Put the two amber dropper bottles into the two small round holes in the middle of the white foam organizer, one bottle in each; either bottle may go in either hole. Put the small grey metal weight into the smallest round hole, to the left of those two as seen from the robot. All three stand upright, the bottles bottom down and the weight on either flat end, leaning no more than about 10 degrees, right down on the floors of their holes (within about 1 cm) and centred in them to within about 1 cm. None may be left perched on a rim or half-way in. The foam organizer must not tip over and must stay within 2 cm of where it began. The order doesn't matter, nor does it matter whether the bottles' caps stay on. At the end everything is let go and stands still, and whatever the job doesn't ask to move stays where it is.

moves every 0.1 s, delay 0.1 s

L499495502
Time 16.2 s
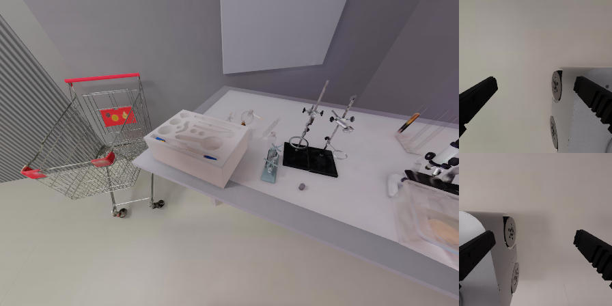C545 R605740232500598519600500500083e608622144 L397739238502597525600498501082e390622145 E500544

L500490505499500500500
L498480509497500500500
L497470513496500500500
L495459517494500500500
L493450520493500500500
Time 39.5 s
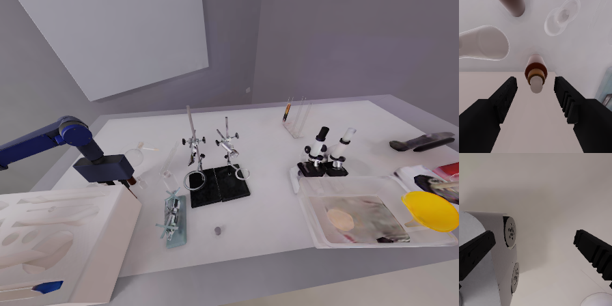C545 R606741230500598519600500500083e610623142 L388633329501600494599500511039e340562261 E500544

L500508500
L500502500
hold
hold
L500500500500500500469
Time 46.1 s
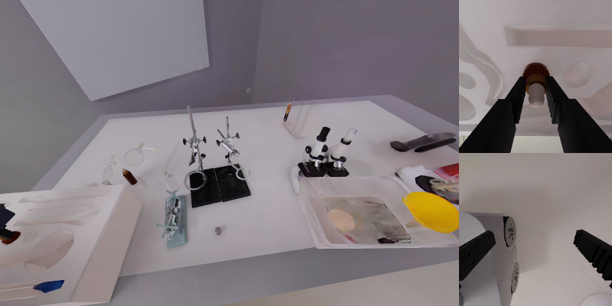C545 R606741230500598519600500500083e610623142 L343613278500600494599501510020e309553205 E500544

L500504500
hold
hold
hold
L500500500500500500518
L500500500500500500518
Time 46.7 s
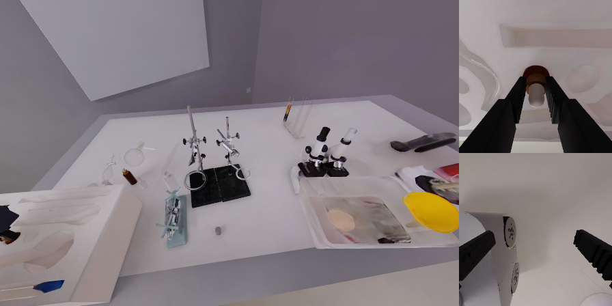C545 R606741230500598519600500500083e610623142 L343615278500600494599501511024e309553204 E500544

L500500500500500500509
hold
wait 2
L500495500
L500490500
L500478501
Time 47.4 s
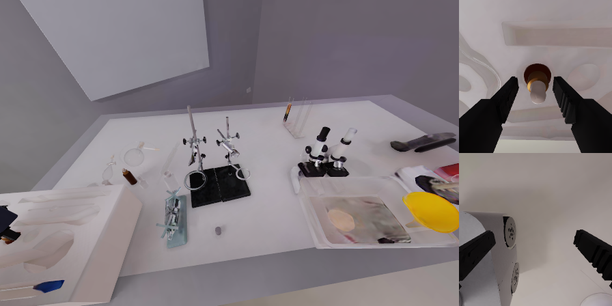C545 R606741230500598519600500500083e610623142 L343614278500600493599501511037e309553205 E500544

L500467501
L504467508
L507470514
L514481527
L519492538502501500500
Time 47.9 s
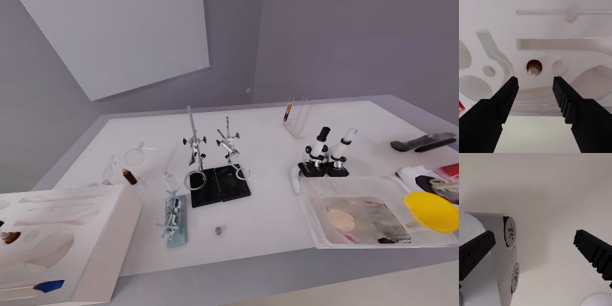C545 R606741230500598519600500500083e610623142 L345599283500600493599501511037e310552213 E500544

L525498548
L528500554
L529501556501500500500
L529501557
L529501556502501500500
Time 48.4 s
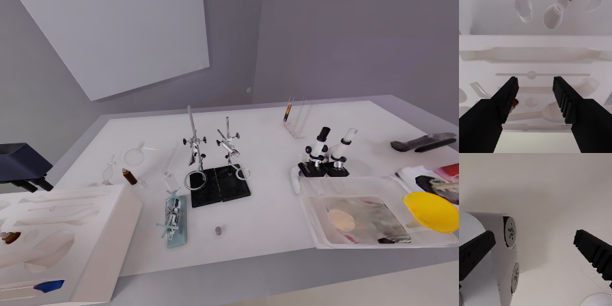C545 R606741230500598519600500500083e610623142 L358598310500600496599500511037e320549239 E500544

L530501556
L530501556
L530501556502500500500
L526510549
L523519542
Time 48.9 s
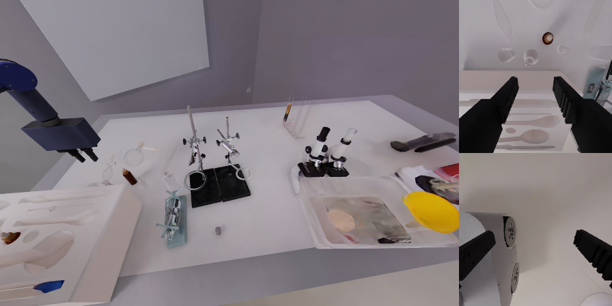C545 R606741230500598519600500500083e610623142 L372600340500600499599500511037e339546263 E500544

L516533529
L511543518
L505542508
L502538501
L500526500
